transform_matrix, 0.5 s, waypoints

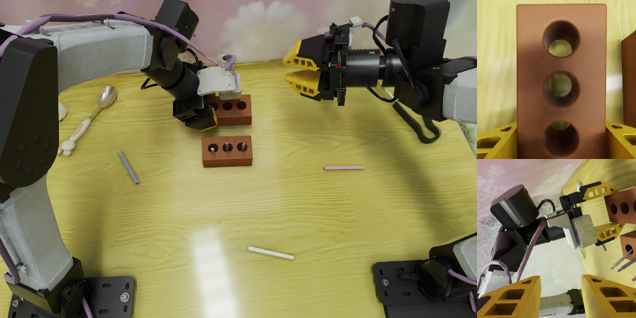R 323 -70 201, 26 92 -27, -24 -21 -95, 30. L 352 69 51, 5 -47 -88, -100 -1 -5, 52. Camera -44 45 634, 43 -4 -90, -5 -100 2
right matrix: 0.933 -0.245 0.265 0.323 -0.318 -0.211 0.924 -0.070 -0.170 -0.946 -0.275 0.201; gripper: 0.030
left matrix: -0.011 -0.999 0.051 0.352 -0.884 -0.014 -0.467 0.069 0.467 -0.050 -0.883 0.051; gripper: 0.052

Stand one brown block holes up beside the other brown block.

right matrix: 0.894 -0.279 0.351 0.287 -0.347 0.065 0.935 -0.075 -0.284 -0.958 -0.039 0.245
left matrix: 0.007 -0.999 0.033 0.353 -0.890 -0.021 -0.455 0.074 0.456 -0.027 -0.890 0.042; gripper: 0.012
